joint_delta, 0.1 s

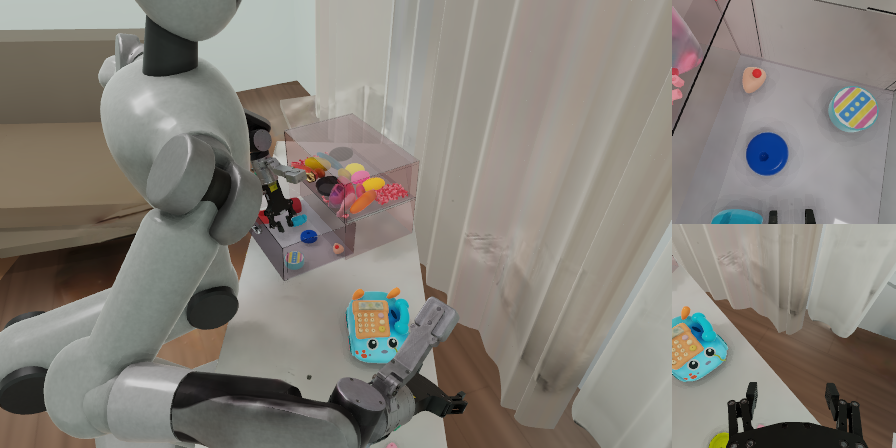R joints -41 15 62 -118 11 26 71, 255 -440 255, 76 30 -57, 37 -93 1, 69. L joints 12 64 26 -101 -9 23 -41, 267 290 34, 16 -37 -92, -92 -38 -1, 28. Camera -72 -763 902, 34 71 -62, 91 -42 1

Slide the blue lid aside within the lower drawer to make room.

L536483472500464485547500
